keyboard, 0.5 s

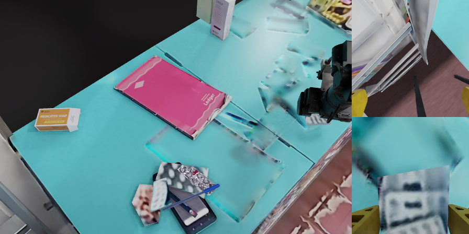R 368 641 515, 10 90 42, 98 -2 -18, 63. L -397 391 179, -2 90 43, 100 -1 6, 94. Camera 698, 0 79 61, 100 0 0

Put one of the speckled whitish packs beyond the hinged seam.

R> d1 f22 s3 k2 x6
